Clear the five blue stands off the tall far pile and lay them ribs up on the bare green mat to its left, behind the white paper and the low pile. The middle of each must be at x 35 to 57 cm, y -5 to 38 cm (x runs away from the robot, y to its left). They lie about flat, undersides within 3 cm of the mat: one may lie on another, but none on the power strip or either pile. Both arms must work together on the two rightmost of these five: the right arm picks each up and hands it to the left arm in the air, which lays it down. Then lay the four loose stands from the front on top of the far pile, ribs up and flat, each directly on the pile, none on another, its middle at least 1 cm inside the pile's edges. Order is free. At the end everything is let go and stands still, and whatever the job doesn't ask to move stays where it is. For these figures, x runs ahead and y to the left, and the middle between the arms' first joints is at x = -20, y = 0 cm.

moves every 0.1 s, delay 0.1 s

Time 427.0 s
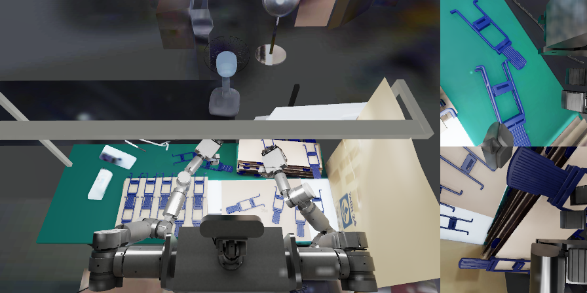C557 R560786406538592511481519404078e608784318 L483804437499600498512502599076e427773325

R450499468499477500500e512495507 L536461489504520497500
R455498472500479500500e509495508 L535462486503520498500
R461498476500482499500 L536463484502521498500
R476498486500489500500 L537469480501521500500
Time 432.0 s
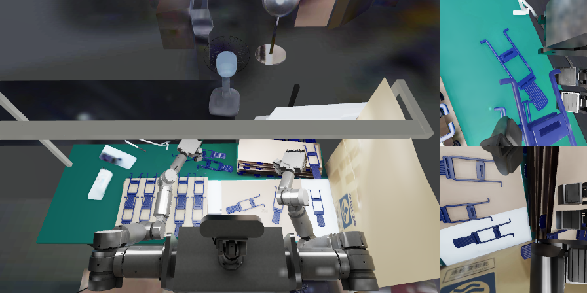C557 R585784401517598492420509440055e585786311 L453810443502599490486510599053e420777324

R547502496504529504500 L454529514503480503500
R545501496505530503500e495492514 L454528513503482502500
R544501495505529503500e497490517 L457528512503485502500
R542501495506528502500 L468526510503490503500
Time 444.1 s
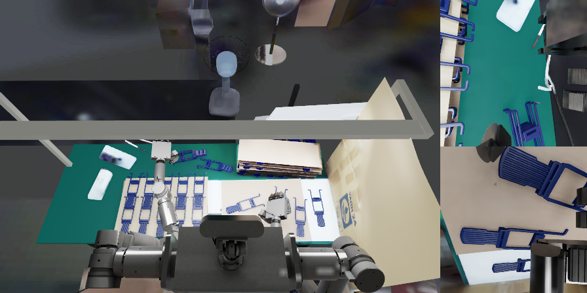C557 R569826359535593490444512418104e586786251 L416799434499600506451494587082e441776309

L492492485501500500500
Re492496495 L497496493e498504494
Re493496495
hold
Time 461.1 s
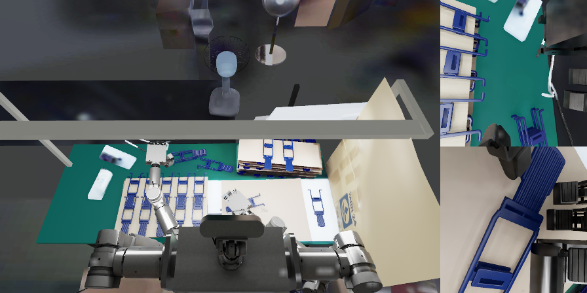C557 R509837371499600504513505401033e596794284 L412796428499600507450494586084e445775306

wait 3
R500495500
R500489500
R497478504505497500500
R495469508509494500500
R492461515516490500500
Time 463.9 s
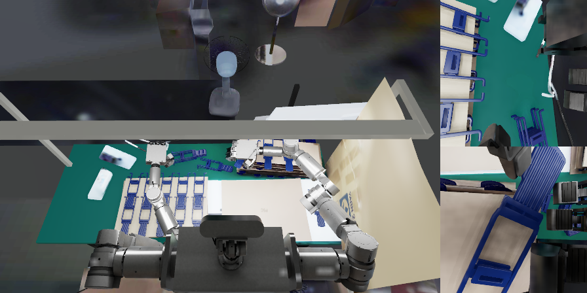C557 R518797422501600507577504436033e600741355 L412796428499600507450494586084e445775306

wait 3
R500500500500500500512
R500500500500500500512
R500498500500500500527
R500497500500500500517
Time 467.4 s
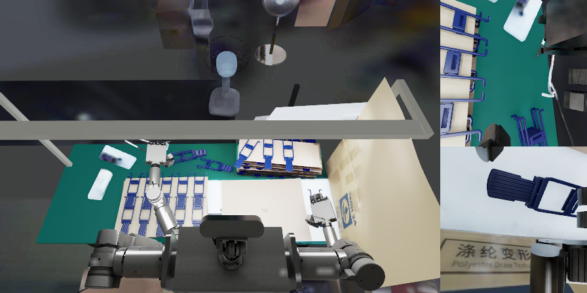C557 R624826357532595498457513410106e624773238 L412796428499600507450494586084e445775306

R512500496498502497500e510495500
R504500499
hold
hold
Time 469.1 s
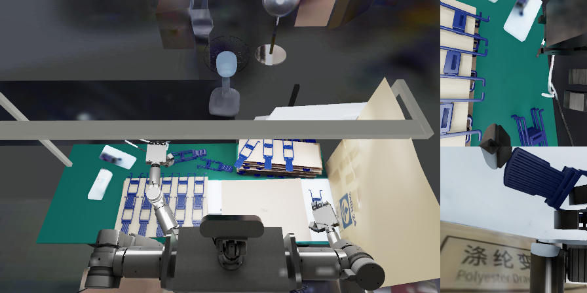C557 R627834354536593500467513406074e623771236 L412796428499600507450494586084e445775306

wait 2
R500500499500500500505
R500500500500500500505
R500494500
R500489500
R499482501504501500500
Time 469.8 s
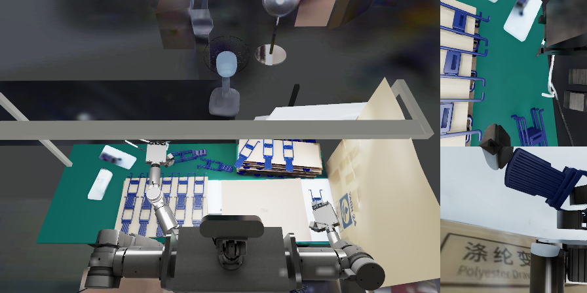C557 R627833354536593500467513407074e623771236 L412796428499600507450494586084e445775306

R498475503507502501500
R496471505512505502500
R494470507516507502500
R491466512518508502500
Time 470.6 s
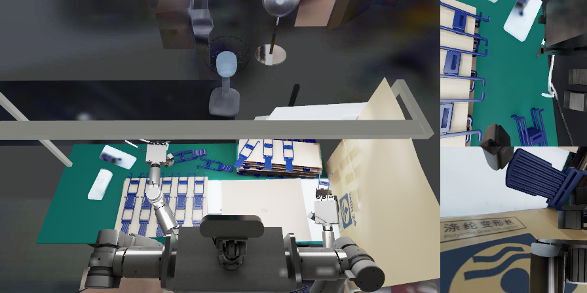C557 R621806364537587532453548426074e579775242 L412796428499600507450494586084e445775306

R477467545509502499500
R480474544504501498500
R482480542499500498500
R486486537496499497500
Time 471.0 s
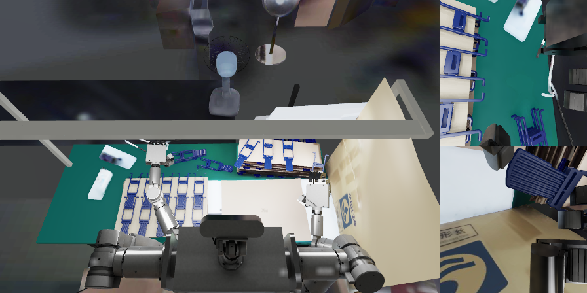C557 R611793382538583541451556433074e575781255 L412796428499600507450494586084e445775306

R490490532494499498500
R493494529492499498500
R493495527491499498500
R495496527488500499500
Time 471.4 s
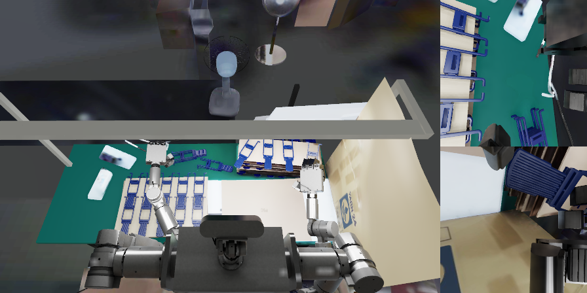C557 R607790396541585533454550427075e598790267 L412796428499600507450494586084e445775306

R497496528486500500500
R502496527484501502500
R506496525482503503500
R509499519483505503500
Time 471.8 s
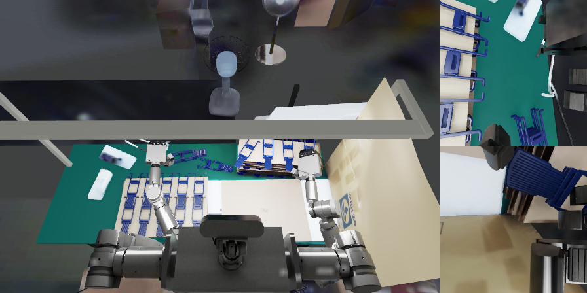C557 R607789407540591512452532418075e616791292 L412796428499600507450494586084e445775306

R510503513485505503500
R506508507491503502500
R502510503497501501500
R501509500
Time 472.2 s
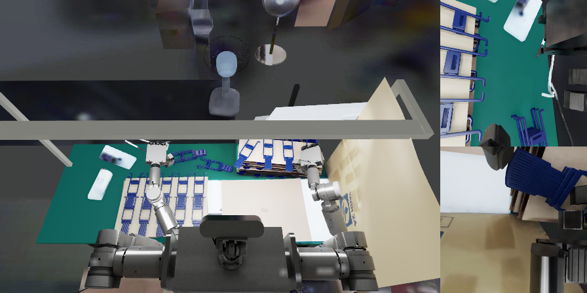C557 R611791412537593493447515417075e619786309 L412796428499600507450494586084e445775306

R500505500e506499499
R500502500e505499500
hold
hold
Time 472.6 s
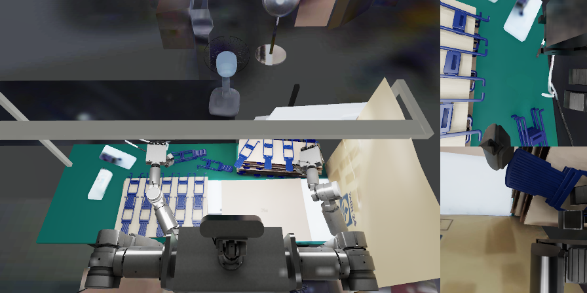C557 R611793412537593493446515417075e620786308 L412796428499600507450494586084e445775306

hold
R500500501500500501515
R500500502500500501515
R500498502500500500520
R500497502500500500517
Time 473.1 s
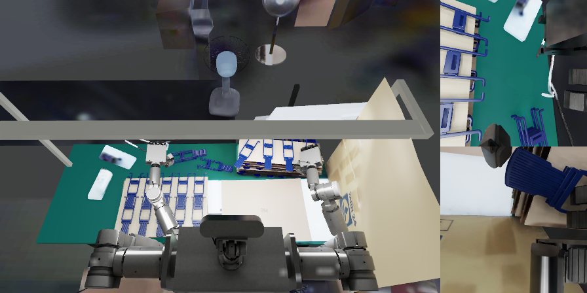C557 R611793412536593492446514417088e620785309 L412796428499600507450494586084e445775306

R499490499500501500512
R499483496499502499507
R493481484496505497510
R488481472493509496508e472498519
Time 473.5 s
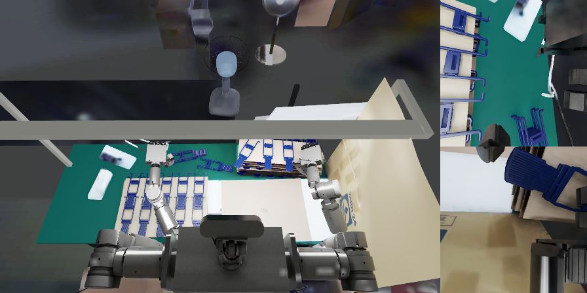C557 R610788410538592490445514418105e617785312 L412796428499600507450494586084e445775306

R488486472493510497508e473498517
R491491477494508497506
R494496488497504498500
R498498497
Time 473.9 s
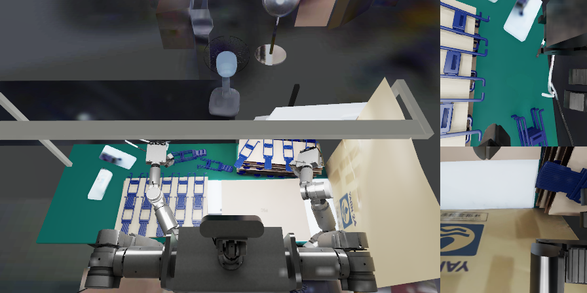C557 R606783400541588477436509424113e608784318 L412796428499600507450494586084e445775306

hold
hold
hold
hold
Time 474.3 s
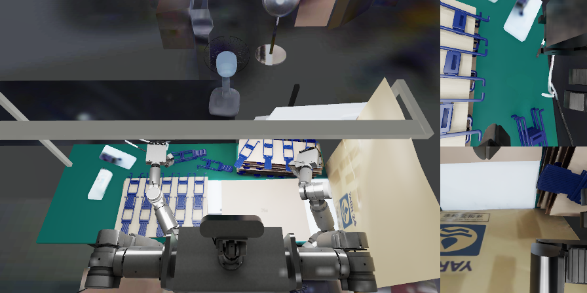C557 R605783400541588476436510424114e606784318 L412796428499600507450494586084e445775306

hold
hold
hold
hold
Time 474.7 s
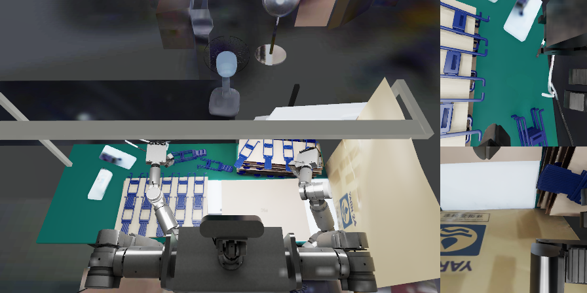C557 R605783400541588476436510424114e606784318 L412796428499600507450494586084e445775306

hold
hold
hold
hold
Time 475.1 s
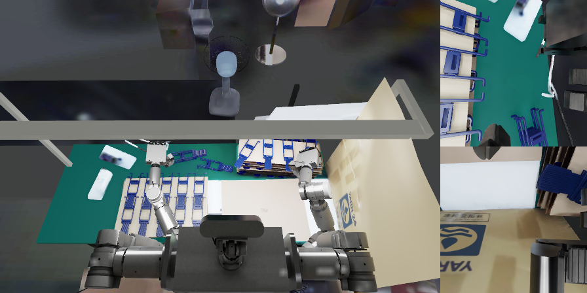C557 R605783400541588476436510424114e606784318 L412796428499600507450494586084e445775306

hold
hold
hold
hold
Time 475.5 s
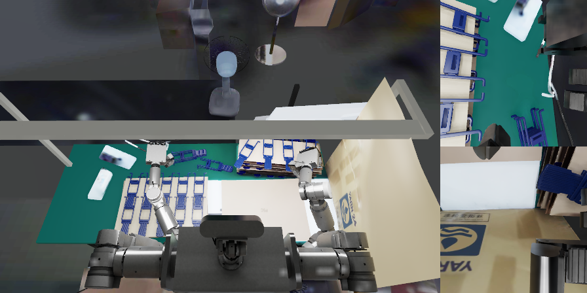C557 R605783400541588476436510424114e606784318 L412796428499600507450494586084e445775306

done
